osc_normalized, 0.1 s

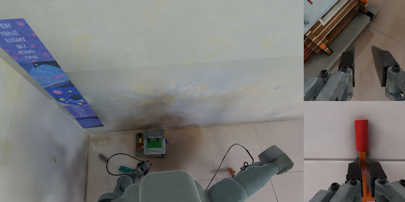R 96 -565 14, 1 -3 -100, -6 100 -3, 8. L 248 46 87, 47 -53 -71, -80 -59 -9, 22. Camera 64 36 1572, 41 -3 -91, -8 -100 -1

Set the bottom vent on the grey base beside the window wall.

[0.000, 0.000, 0.000, 0.000, 0.000, 0.000, 1.00, -0.057, 0.249, -0.046, -0.005, 0.058, 0.206, 0.59]
